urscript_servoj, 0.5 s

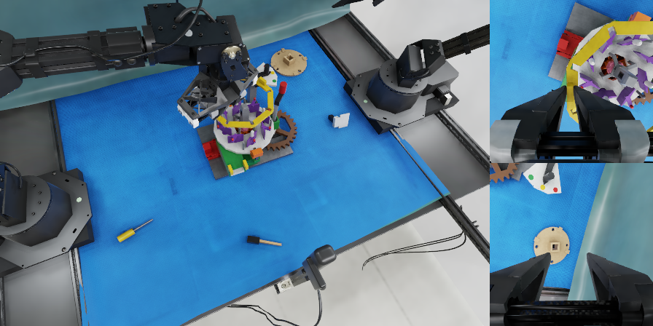R joints -34 -47 36 -1 63 -59, 137 -271 298, 34 48 -81, 81 29 51, 39. L joints -5 16 -9 12 88 -116, 7 46 199, 22 7 -97, 35 -93 1, 6. Camera -331 135 646, 42 -20 -89, -39 -92 2
servoj([-0.5949, -0.8211, 0.6322, -0.0108, 1.0952, -1.0274]) # right
rq_move(102) # right
servoj([-0.0881, 0.2827, -0.1642, 0.2113, 1.5364, -2.0324]) # left
rq_move(231) # left

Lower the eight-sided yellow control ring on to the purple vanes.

rq_move(97) # right
servoj([-0.0851, 0.2999, -0.1296, 0.2205, 1.5010, -2.0441]) # left
rq_move(255) # left
